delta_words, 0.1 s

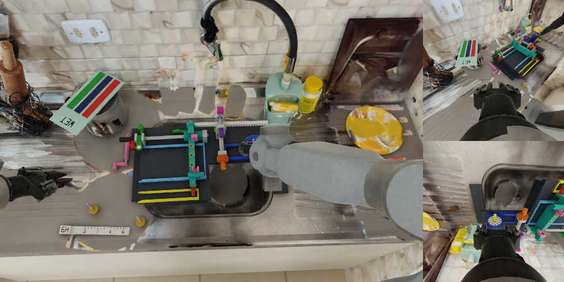R 125 850 449, -3 86 51, -100 -1 -6, 58. L -376 790 326, 37 79 49, 80 0 -60, 22. Camera 952, 0 88 48, 100 0 0

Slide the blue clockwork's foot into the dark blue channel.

R left 7 tipaway 0 close 1 L right 0 tipaway 0
